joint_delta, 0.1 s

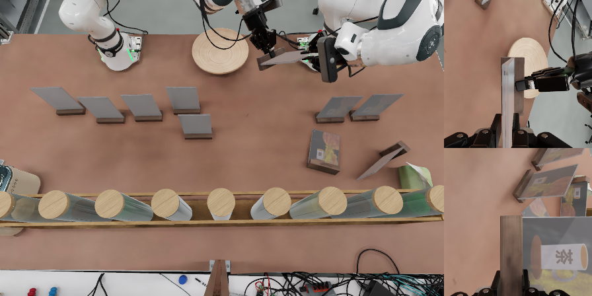R joints 69 18 10 -107 -62 149 -6, 196 203 289, 51 48 -71, 52 48 71, 24. L joints -17 -18 3 -127 -34 81 49, 294 297 396, -53 -47 -70, -64 -32 70, 17. Camera 874 19 1046, -35 0 -94, -1 100 0

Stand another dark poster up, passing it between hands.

R499498501498500501500477 L500483499479498516505483
